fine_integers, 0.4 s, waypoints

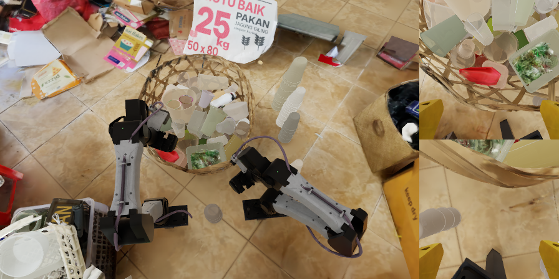R 117 -119 301, 32 25 -91, 61 -79 0, 93. L 245 186 426, 40 -21 -89, -45 -89 1, 93. Camera -168 29 1166, 47 -3 -88, -8 -100 -1
11685,-11873,30099,-27906,-9438,-5893,9318,24545,18581,42570,28693,-6764,6751,9331

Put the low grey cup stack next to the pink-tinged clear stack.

5614,-5474,26659,-26363,-11697,-6359,9400,25639,18437,43701,28343,-7090,7323,9360
